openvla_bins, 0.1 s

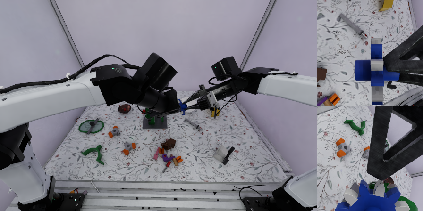R 108 0 471, -88 38 28, -41 -91 -7, 21. L 60 15 437, 58 24 78, 81 -29 -51, 35. Camera 598, -2 -74 -67

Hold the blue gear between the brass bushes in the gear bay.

128 128 128 128 128 128 0 130 129 129 128 128 128 92
